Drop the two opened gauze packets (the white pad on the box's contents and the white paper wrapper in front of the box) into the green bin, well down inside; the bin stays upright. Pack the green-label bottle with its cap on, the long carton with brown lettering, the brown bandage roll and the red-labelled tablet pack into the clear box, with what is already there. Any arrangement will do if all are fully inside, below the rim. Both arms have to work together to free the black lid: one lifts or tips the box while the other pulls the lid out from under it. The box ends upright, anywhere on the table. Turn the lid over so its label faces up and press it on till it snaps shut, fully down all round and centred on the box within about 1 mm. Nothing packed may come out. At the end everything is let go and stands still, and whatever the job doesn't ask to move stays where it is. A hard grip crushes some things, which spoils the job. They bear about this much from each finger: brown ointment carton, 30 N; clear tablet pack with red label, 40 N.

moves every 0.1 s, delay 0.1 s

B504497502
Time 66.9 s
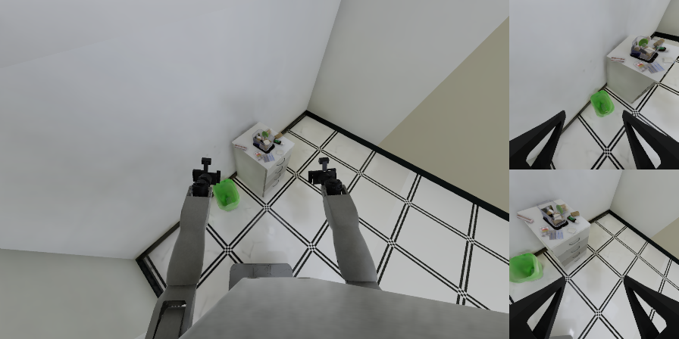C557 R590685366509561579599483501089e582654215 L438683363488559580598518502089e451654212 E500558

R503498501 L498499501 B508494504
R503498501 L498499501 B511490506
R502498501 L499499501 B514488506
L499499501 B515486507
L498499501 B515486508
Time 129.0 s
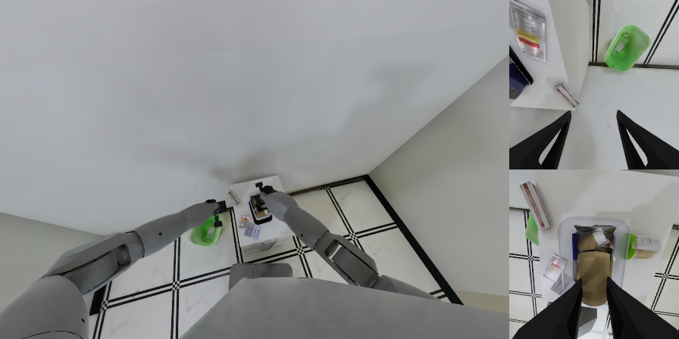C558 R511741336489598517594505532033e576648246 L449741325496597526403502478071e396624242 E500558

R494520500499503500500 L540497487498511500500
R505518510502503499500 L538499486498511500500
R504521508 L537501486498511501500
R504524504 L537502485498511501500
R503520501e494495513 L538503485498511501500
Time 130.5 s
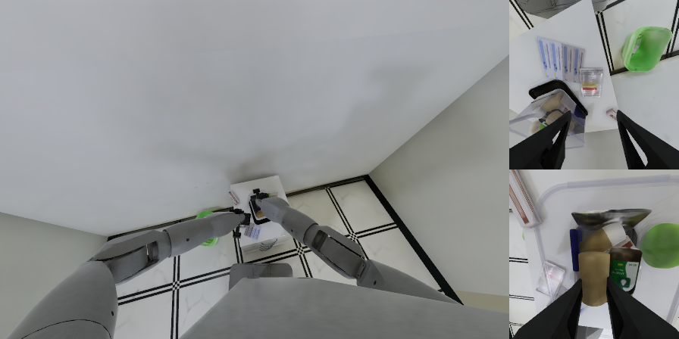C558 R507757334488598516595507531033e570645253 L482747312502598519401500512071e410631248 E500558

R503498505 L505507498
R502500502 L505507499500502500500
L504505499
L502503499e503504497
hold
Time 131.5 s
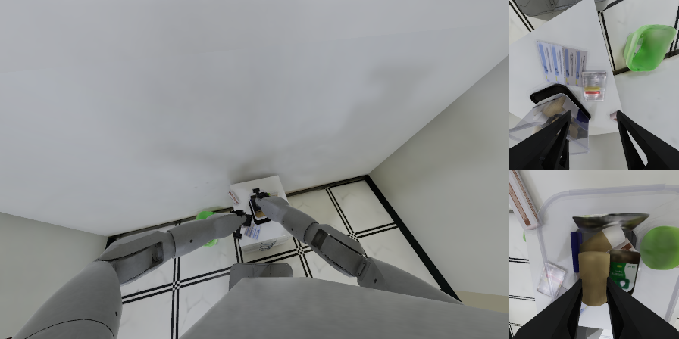C558 R508756336488598517595506531033e570645254 L484750311503598519401500514071e413633247 E500558

R500500500500500500511 L501530502
R500500500500500500507 L502531502
L504516499
L503504499
R500486500
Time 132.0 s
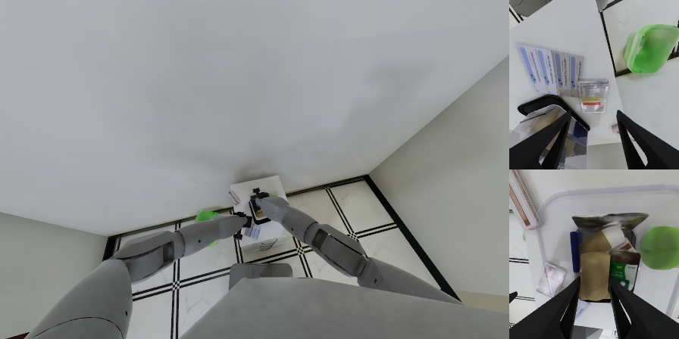C558 R508756336488598517595506530043e572645254 L485760311502598518401500515071e419636248 E500558

R500472500 L500500502
R502464496500497501500
R507465491500495500500e537500494
R509478490499496499500e532497499
R518490487500490497500
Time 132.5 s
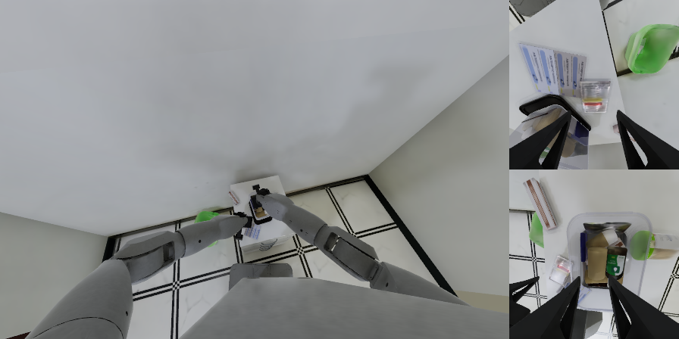C558 R509742333487598516594506535043e583644252 L485760311503598518401500515071e419636248 E500558

R524496484500484496500
R524495479500480496500
R531498480501480495500e547481515
R532498481501480495496e546476519
R531495485501481496500
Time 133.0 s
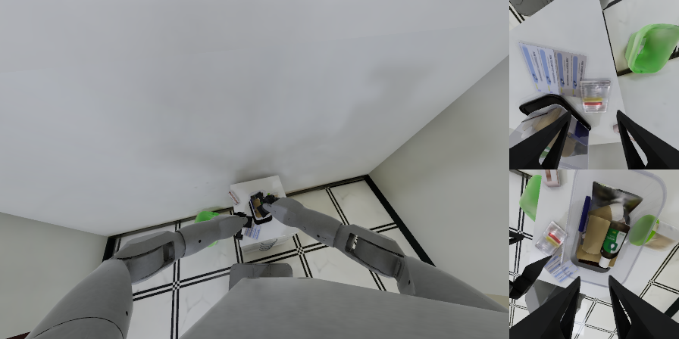C558 R520743319490599510577501564042e601639255 L485760312503598518401500515071e419636248 E500558

R530492490503482496495
R527494486502481496500
R526497479500480496500e530473520
R526497479500480496500e527473519
R526495482501480496500
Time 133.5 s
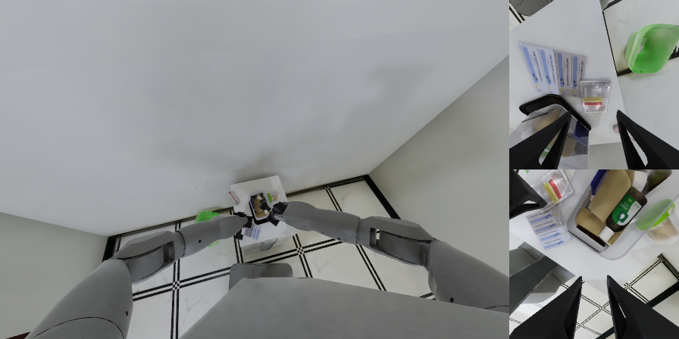C558 R533743308493599507551497586038e616628262 L485760312503598518401500515071e419636248 E500558

R526492489503481496500
R525494487502481496495
R523496480500480496495
R521496482500482497500e518492492
R517496487501485498500e517498485
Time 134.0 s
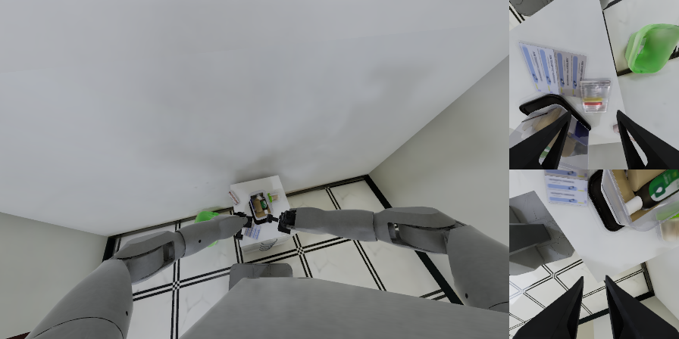C558 R546741300497600507518493598033e626619267 L485760312503598518401500515071e419636248 E500558

R516500485501489498500
R511504481498493498500
R505500490499494499500
R504497497501494499500e506505486
R504496499501494499500e507507482
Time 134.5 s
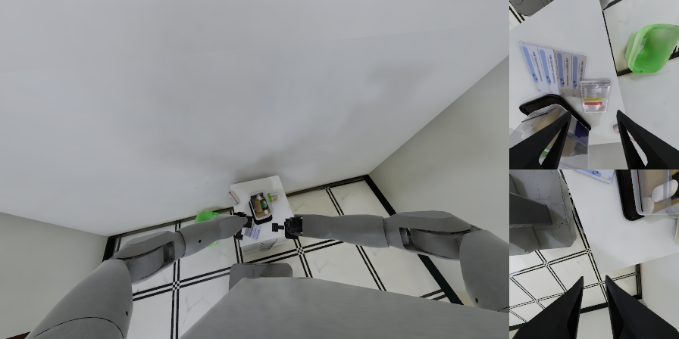C558 R552741296499600508504492600033e631618263 L485760312503598518401500515071e419636248 E500558

R504500491500495500500
R509506479498495498500
R508503486499496499500
R503499495500496499500e505506485
R502497499501496500500e504508482
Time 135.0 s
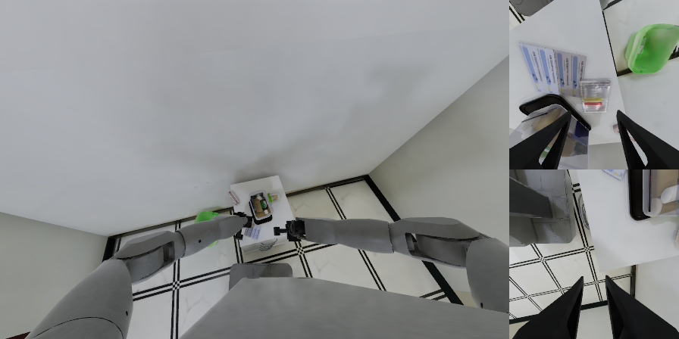C558 R554740292500600507496493600033e634619258 L485760312503598519401500515071e419636248 E500558

R501500497
R503505487
R501503492
R498500499
R498499501
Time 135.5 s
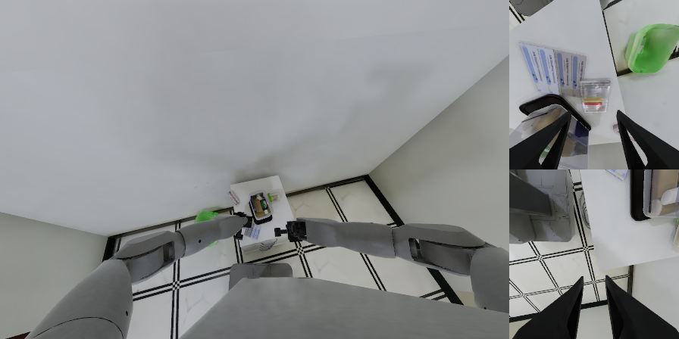C558 R555741291500600508494492600033e635620255 L485760312503598519401500515071e419636248 E500558

R498499501
hold
hold
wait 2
L499502501
L499505503
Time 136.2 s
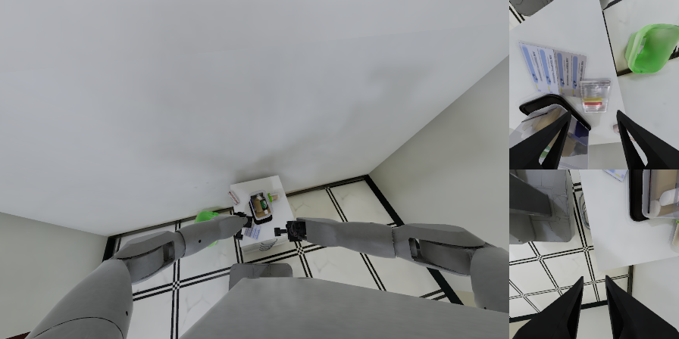C558 R555741291500600508494492600033e635620255 L485760312503598518401500515071e419636248 E500558

L499507504500499501500
L501507504
L504507503
L504507504
L502507504
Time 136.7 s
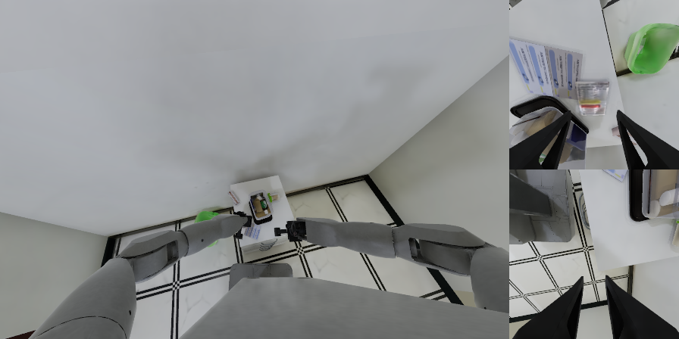C558 R555741291500600508494492600033e635620255 L484763313502598518401499514071e422637249 E500558

L501507504
L502507503
L502507503500499500500
L502507503
L503507503
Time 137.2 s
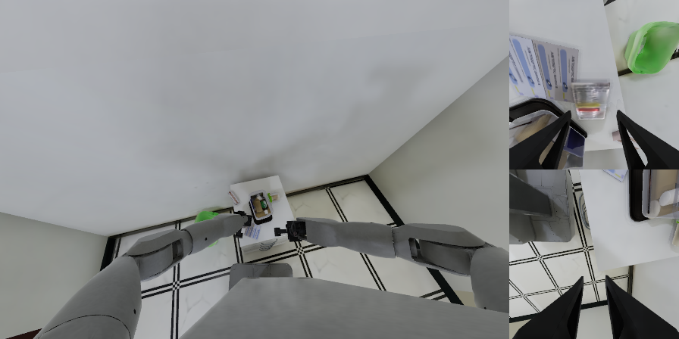C558 R555741291500600508494492600033e635620255 L484767315502598519401499513071e425638250 E500558

L502507504
L502504503
L502503501
L501504500
L502506499
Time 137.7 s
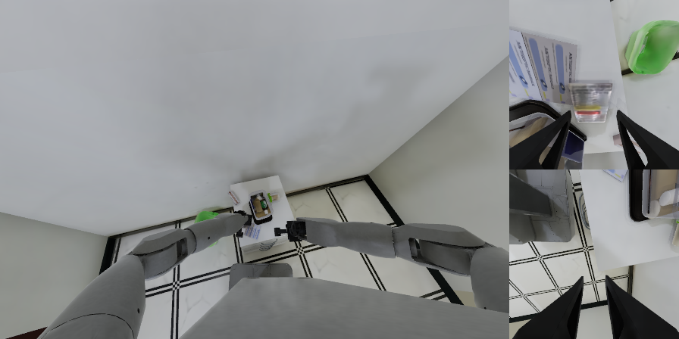C558 R555741291500600508494492600033e635620255 L484769316502598519401499512071e428639251 E500558

L502506499
L503506499
L502506499
L501506499
L501506499
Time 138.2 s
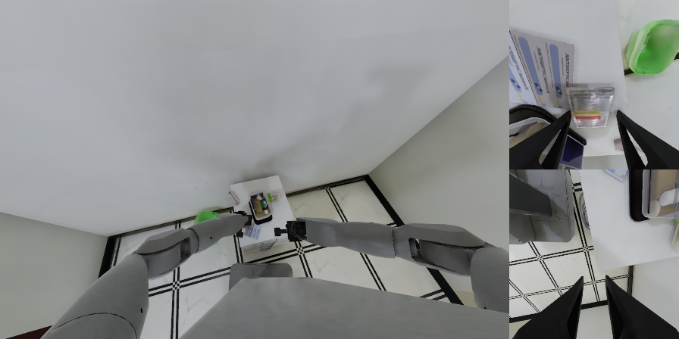C558 R555741291500600508494492600033e635620255 L484771317502598519401499513071e430640251 E500558

L502506499
L500500500
L500500500500500500500
L499500499
hold
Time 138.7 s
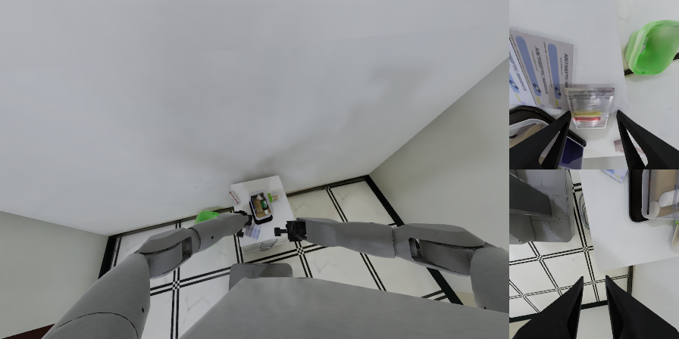C558 R555741291500600508494492600033e635620255 L484771317501598518401499513071e431640251 E500558

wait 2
L500501498500500500494
L500501499500500500494
L500501500500500500487
L500501499500500500487
L501500499500500500487
L500500499500500500490
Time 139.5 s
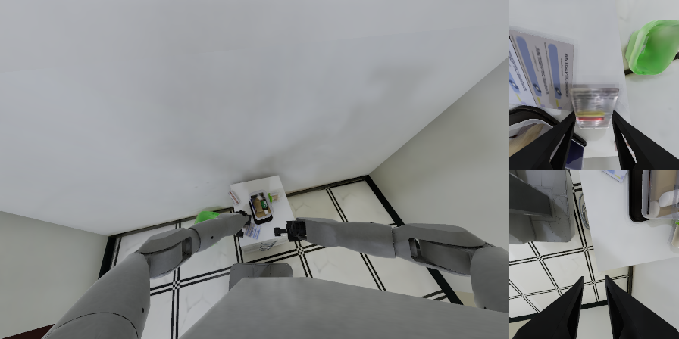C558 R555741291500600508494492600033e635620255 L484771317501598518401499513055e431640251 E500558

L499501500500500500494
L500501500500500500494
L500500499500500500494
L501500500500500500504
L500485497
L499469493
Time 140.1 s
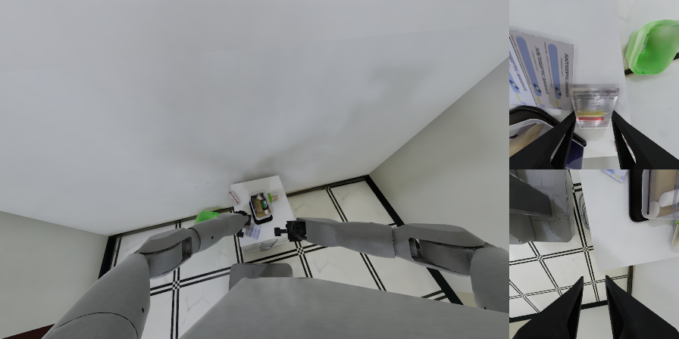C558 R555741291500600508494492600033e635620255 L485770316501598519401498513055e428639251 E500558

L497463495
L491466499
L492463502
L497459502
L499457504
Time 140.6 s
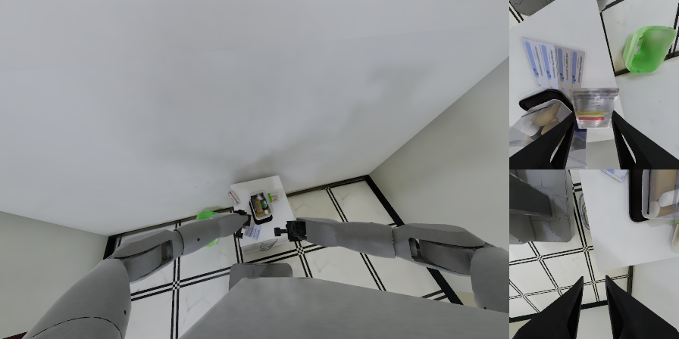C558 R555741291500600508494492600033e635620255 L485752313501598518401499514055e416634249 E500558

L498457504
L497473503
L497490502
L496500502
hold
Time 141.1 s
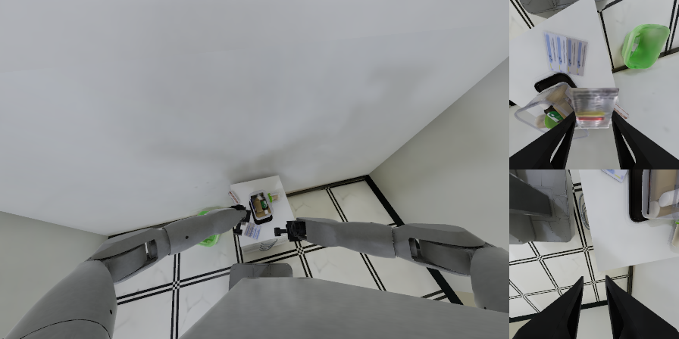C558 R555741291500600508494492600033e635620255 L484741315501598519401499513055e410631249 E500558

hold
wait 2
L512501509500495500500
L523501519500490500500
L534501524500488499500
L541500524501488497500
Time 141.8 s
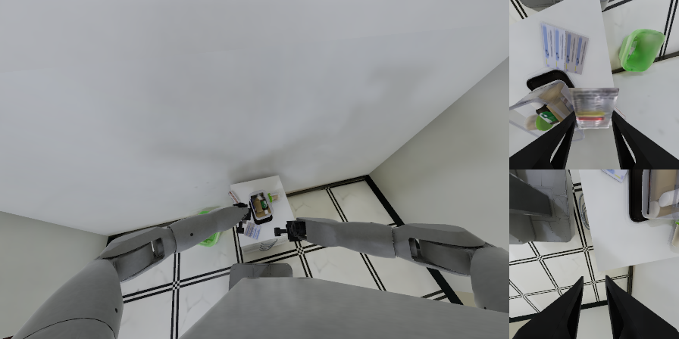C558 R555741291500600508494492600033e635620255 L488742319498599517400497502055e417633250 E500558

L538501524501488498500
L533502523501488499500
L532502524501487500500
L534502525501487499500
L534502523500488499500
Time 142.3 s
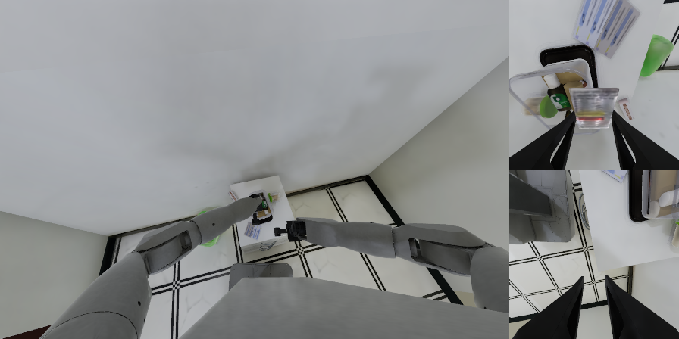C558 R555741291500600508494492600033e635620255 L503744331495598517402499480055e435639256 E500558

L527510516500492499500
L518519511501495500500
L508521506
L501519502
L499510501
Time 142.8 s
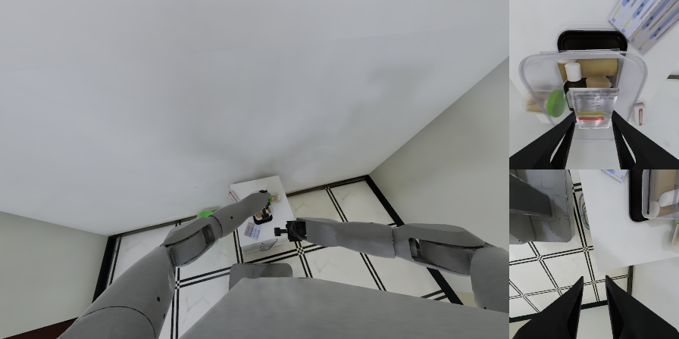C558 R555741291500600508494492600033e635620255 L511750337495598517404500472055e449640259 E500558

L499503501
L501500501501500500514
L500499502501500500509
L501499502500500500505
hold
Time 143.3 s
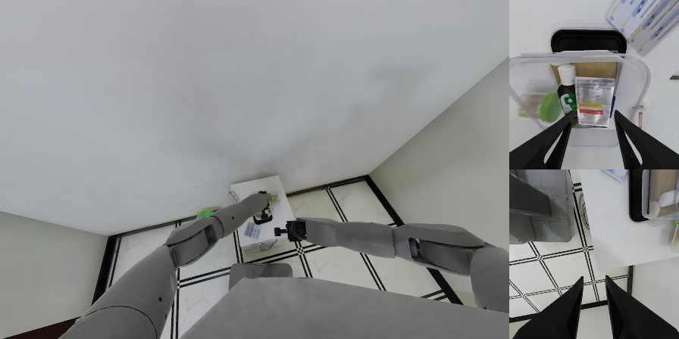C558 R555741291500600508494492600033e635620255 L510752337494598517404499471064e450641259 E500558

hold
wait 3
L500487500
L500474500
L487473503503498499495
L468480507505494499495
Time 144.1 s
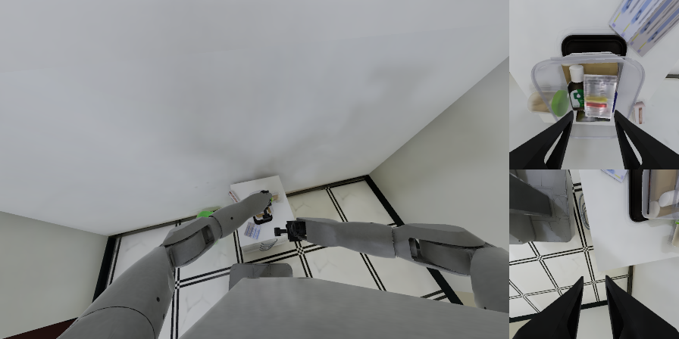C558 R555741291500600508494492600033e635620255 L513743337496598519404502473061e446640258 E500558

L460489507504493500500
L456499503503493501495
L460503504504492500495
L461503505505491499500
L473503503503494500500
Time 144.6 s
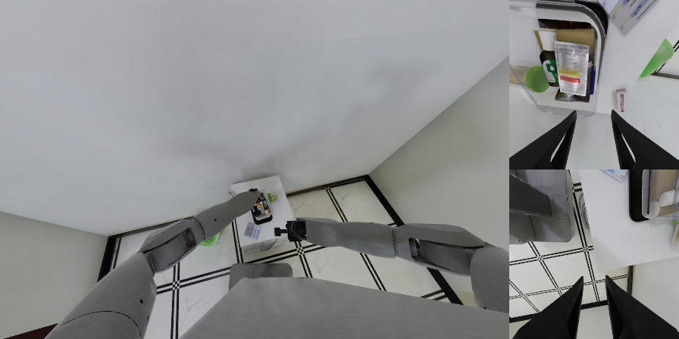C558 R555741291500600508494492600033e635620255 L495741341493596526408504460054e433639255 E500558

L471502503503495500495
L465502506505493499495
L460502508506492499500
L466503504504494501500
L467507504504494501495
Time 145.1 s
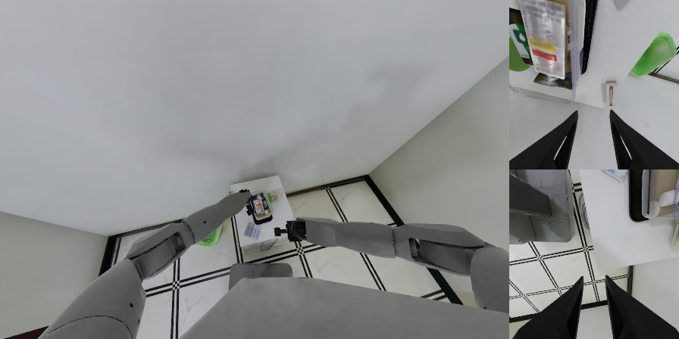C558 R555741291500600508494492600033e635620255 L480741343491594532413508451049e426638251 E500558

L468510507505493500495
L469511506505492499500
L474509503503494500500
L480513502501497501500
L488515503
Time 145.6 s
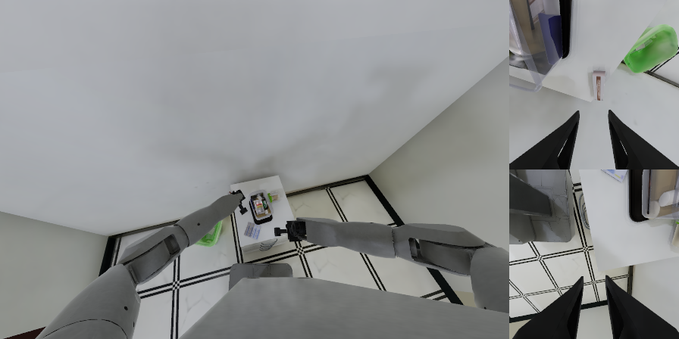C558 R555741291500600508494492600033e635620255 L469746346489592538418513444045e424638249 E500558

L492514503
L499511503
L501508504
L500506504
L497507503
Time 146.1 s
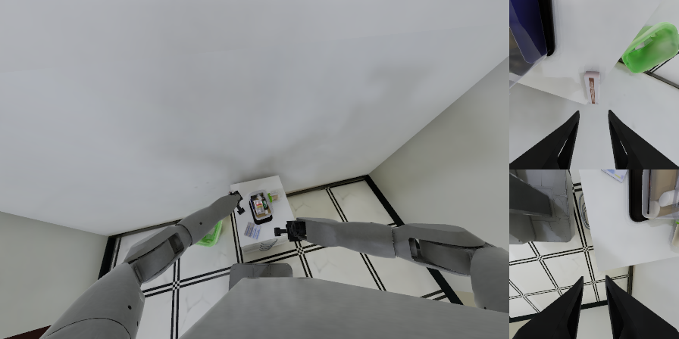C558 R555741291500600508494492600033e635620255 L467751347488592538419513443045e427639250 E500558

L497507503
L497507502
L500504502
L500502501
hold
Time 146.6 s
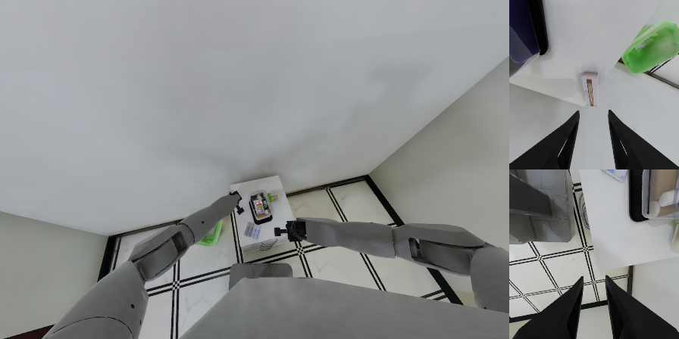C558 R555741291500600508494492600033e635620255 L465753348488592538419513443045e430640251 E500558

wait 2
L499511507503501502500
L498521514506502504500
L499526514506501504500
L504524513504501503500
L503520513502501502500
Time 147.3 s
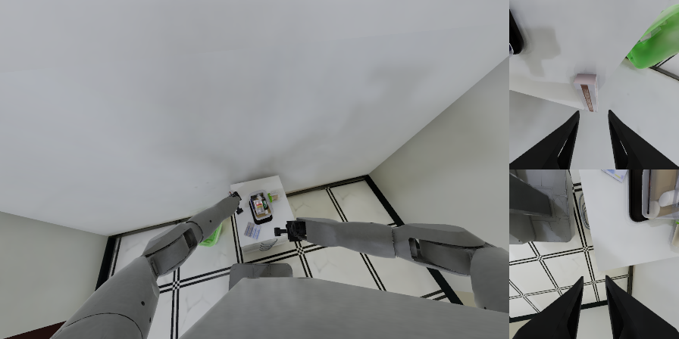C558 R555741291500600508494492600033e635620255 L463763353485588544416512447045e440641255 E500558

L501517514
L500511510
L500507506
L504503503500500499495
L499503500500499500495
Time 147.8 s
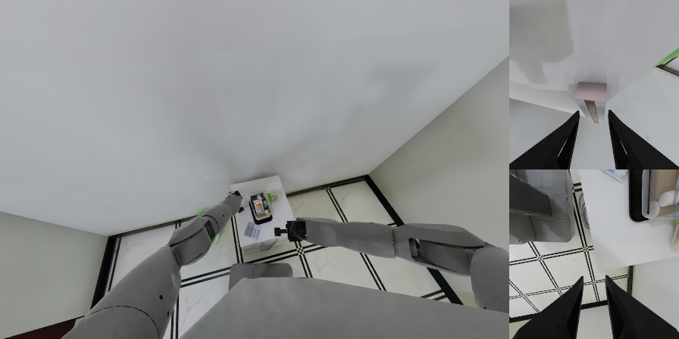C558 R555741291500600508494492600033e635620255 L464768357484588546416513447043e454640260 E500558

L500501499500500500490
L499501499500499500490
L499501499500499500490
L499500499500500500490
L500500499500500500495
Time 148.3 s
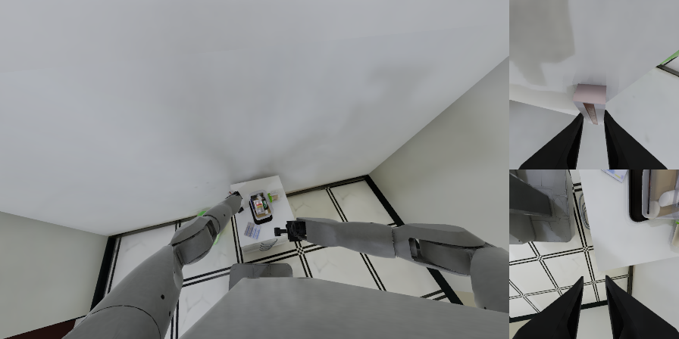C558 R555741291500600508494492600033e635620255 L464768357484588546416513447030e455640261 E500558

L499500500500500500493
L498501500500499500495
L499500500500500500495
L499500500500500500505
hold
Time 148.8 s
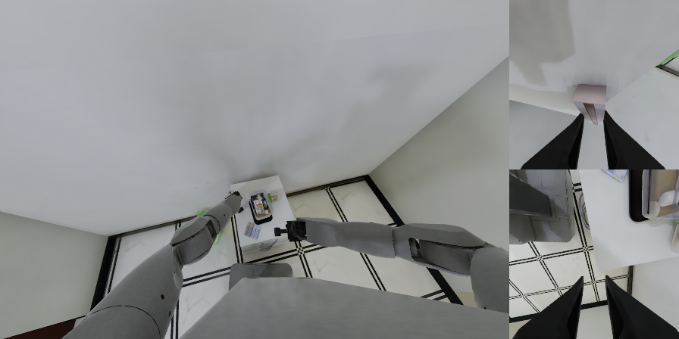C558 R555741291500600508494492600033e635620255 L464768357485588546416513447029e453640260 E500558

hold
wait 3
L502492495
L503483490
L501474489
L494472489
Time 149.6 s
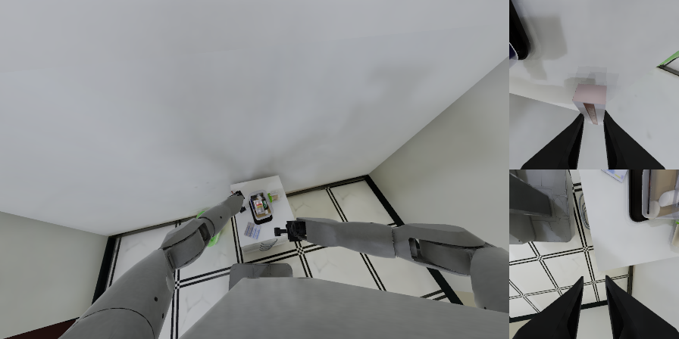C558 R555741291500600508494492600033e635620255 L468762355486588546416513448029e444640257 E500558

L491464495
L494457499
L497452503
L497451504
L496471501
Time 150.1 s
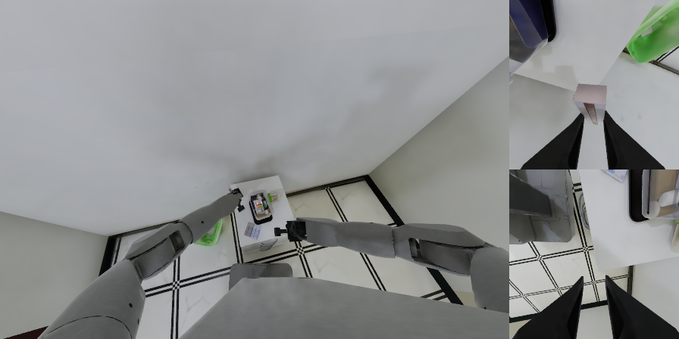C558 R555741291500600508494492600033e635620255 L466742353484588545416512447029e426638251 E500558

L497490501
L496501499
hold
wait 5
L515500495499502501500
L529500491498504502500
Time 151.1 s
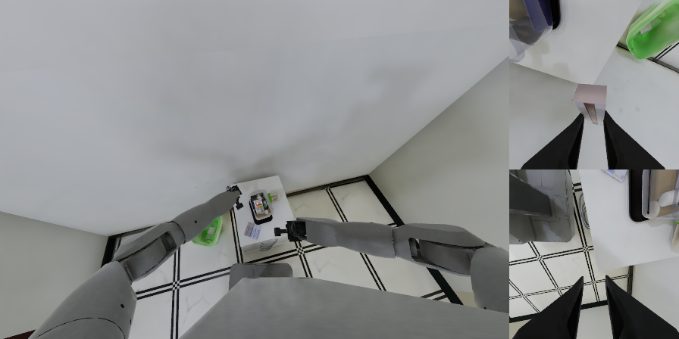C558 R555741291500600508494492600033e635620255 L464739353484588546416512447029e422636251 E500558

L541499489497506501500
L535497494498505499500
L532496496499504500500
L531497494499505502500
L535497493499506502500
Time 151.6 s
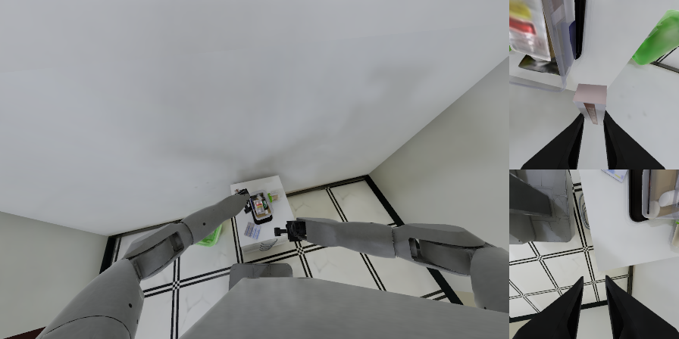C558 R555741291500600508494492600033e635620255 L480740348485589542412508453029e427638252 E500558

L527497495499504501500
L531497494499504500500
L533497493498505501500
L538497492498506501500
L529497495499504500500
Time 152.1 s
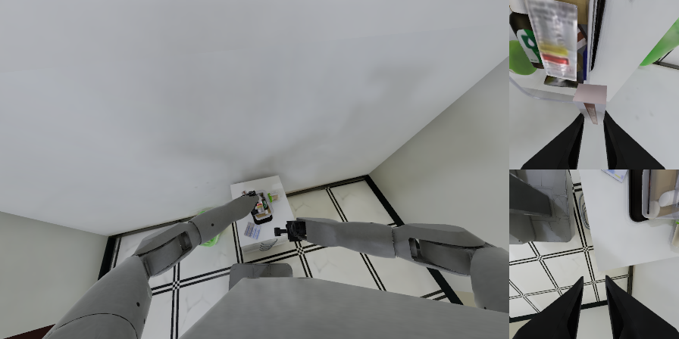C558 R555741291500600508494492600033e635620255 L494739343487591540409504460029e433639253 E500558

L530497495499504501500
L532497493498505502500
L536497492498505502500
L530497495499504500500
L531500495499504500500
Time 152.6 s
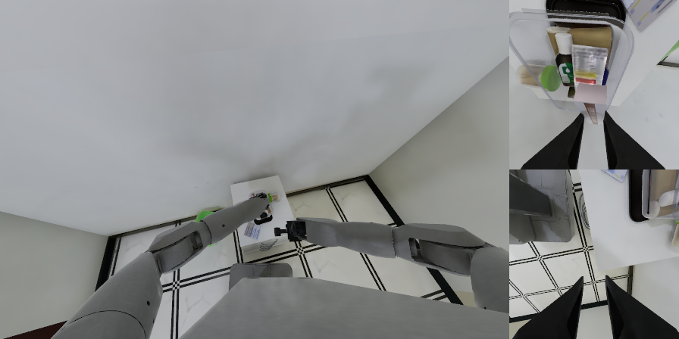C558 R555741291500600508494492600033e635620255 L509739339488592537406502466029e441641255 E500558

L531503493499505501500
L532505493499505502500
L524516495499503501500
L515527499
L504527502
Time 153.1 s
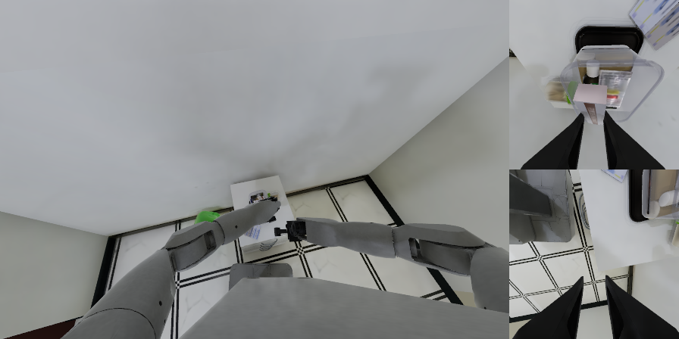C558 R555741291500600508494492600033e635620255 L521745336490593535404501471029e451642256 E500558

L498521501
L499510502
L500503502
L502499501501501500514
L502498501501501500508
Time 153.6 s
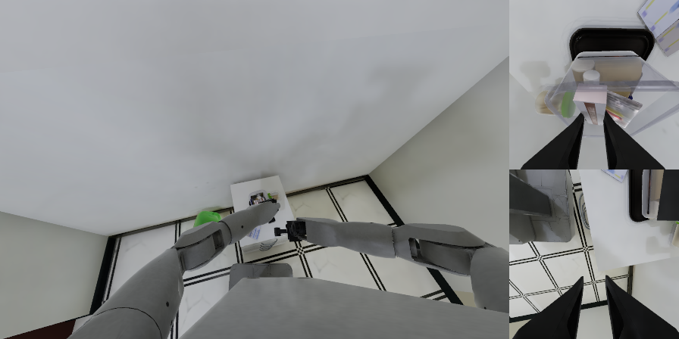C558 R555741291500600508494492600033e635620255 L519751336488593535404499471032e456643256 E500558

L501499501
hold
hold
hold
hold
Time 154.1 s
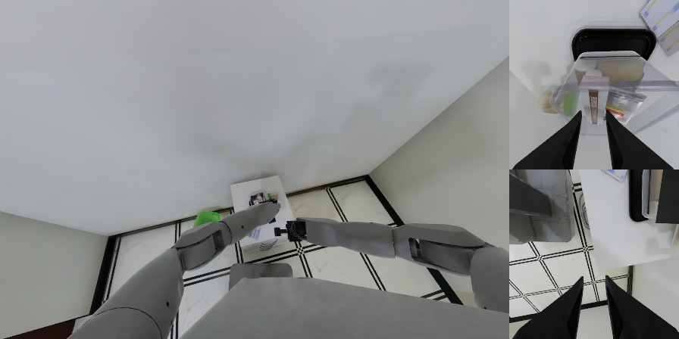C558 R555741291500600508494492600033e635620255 L520751336489593536404499472038e455643256 E500558

hold
L499490500
L500480500
L494474500497500498500
L483475500494500497500
L470484502490499496495
L463493503487499495495
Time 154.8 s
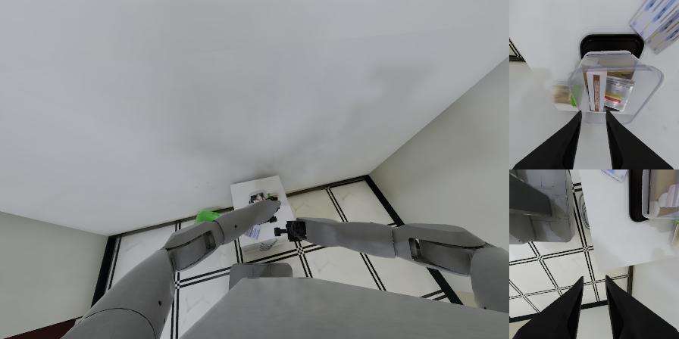C558 R555741291500600508494492600033e635620255 L519740335494596529404502473036e447641256 E500558

L462499501486500495490
L468500499488500496492
L476499500491500496495
L487499500495500498500
L491499500495501498495
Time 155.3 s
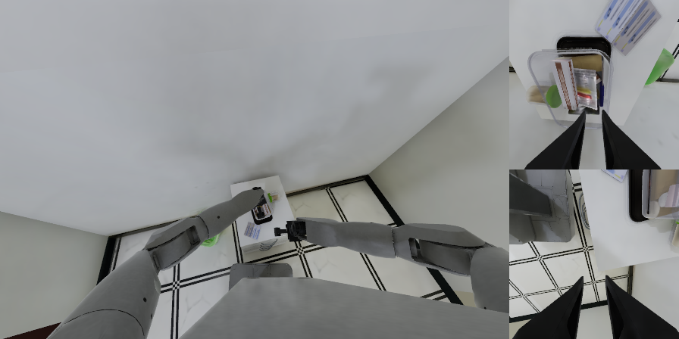C558 R555741291500600508494492600033e635620255 L504741335500599511404503472025e437639257 E500558

L491499499495501498495
L490499500495500498500
L487499502496499498500
L488500501496499498500
L490500500496500498500
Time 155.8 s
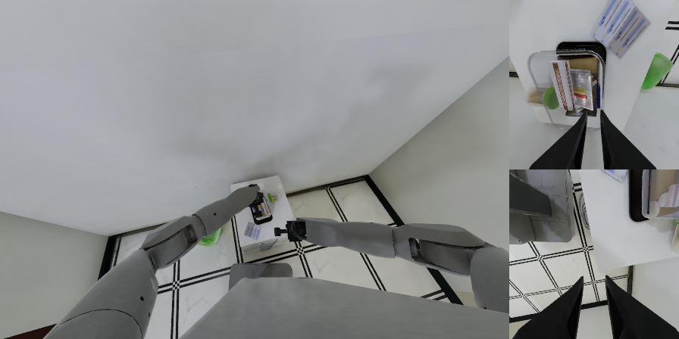C558 R555741291500600508494492600033e635620255 L501740334504600504404505472020e435638258 E500558

L491500500496500499500
L493499501497500499500
L495499502
L497499501
hold
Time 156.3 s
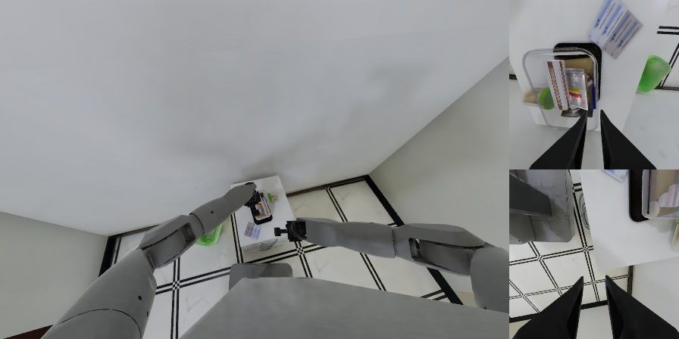C558 R555741291500600508494492600033e635620255 L499740334505600501404505472020e434637258 E500558

hold
hold
L498511499
L497524498499499500500
L497526498
Re500508487 L503520497
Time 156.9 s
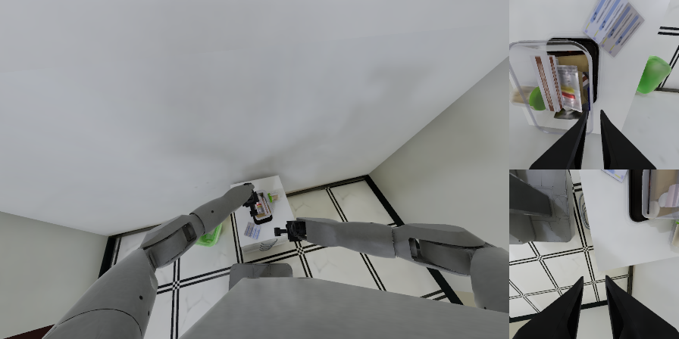C558 R555741291500600508494492600033e635621254 L495747335505600500405504470020e436637259 E500558

Re500510485 L507515498
R500502496 L507517499
R502504490 L503516494
L500515489
R500500500500500500500 L500500500500500500500 B500500500
